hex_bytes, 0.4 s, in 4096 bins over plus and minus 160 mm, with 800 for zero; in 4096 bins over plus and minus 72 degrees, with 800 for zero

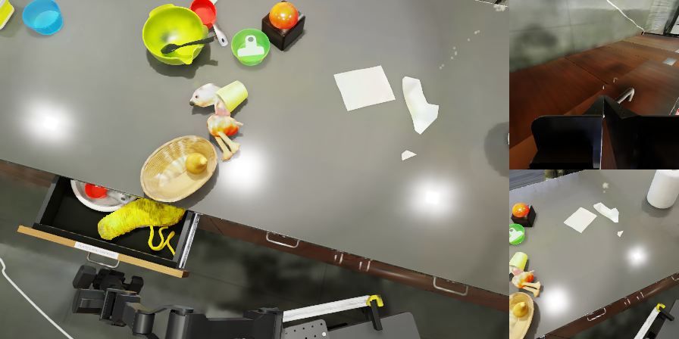R -450 1115 3, -52 71 49, -72 -66 20, 0. Camera 1011, 0 96 27, 100 0 0

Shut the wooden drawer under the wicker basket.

428811980835756802FFF
